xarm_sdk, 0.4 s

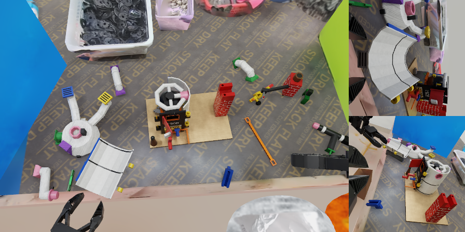R 308 -281 288, 23 77 -59, 28 -64 -72, 12. L 251 250 46, 89 -36 -29, -37 -93 2, 60. Camera 146 3 873, 42 0 -91, 0 -100 0
right.set_servo_cartesian([308.5, -280.9, 288.5, -129.5, -21.2, -0.1])
right.set_gripper_position(107)
left.set_servo_cartesian([251.5, 249.9, 45.7, 176.5, -73.0, -18.6])
left.set_gripper_position(543)

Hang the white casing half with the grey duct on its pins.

right.set_servo_cartesian([308.4, -280.8, 288.6, -129.5, -21.3, -0.1])
right.set_gripper_position(111)
left.set_servo_cartesian([249.4, 249.3, 34.7, 182.5, -74.9, -23.4])
left.set_gripper_position(538)
